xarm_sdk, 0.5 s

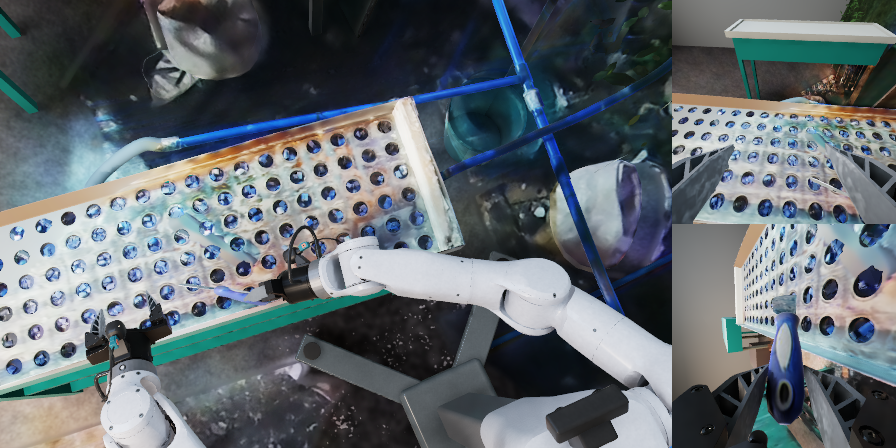R 447 388 122, 16 86 -48, -8 -48 -88, 30. L 501 589 265, 82 -1 -57, -1 -100 0, 83. Camera 251 293 1465, 20 -8 -98, -39 -92 0
right.set_servo_cartesian([447.2, 387.5, 121.6, -118.9, -0.2, -10.3])
right.set_gripper_position(305)
left.set_servo_cartesian([501.3, 588.9, 264.9, -179.9, -55.3, -0.9])
left.set_gripper_position(850)

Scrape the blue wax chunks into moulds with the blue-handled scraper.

right.set_servo_cartesian([470.3, 346.0, 124.4, -125.2, -15.8, -8.6])
right.set_gripper_position(0)
left.set_servo_cartesian([501.4, 588.8, 265.0, -179.8, -55.3, -0.9])
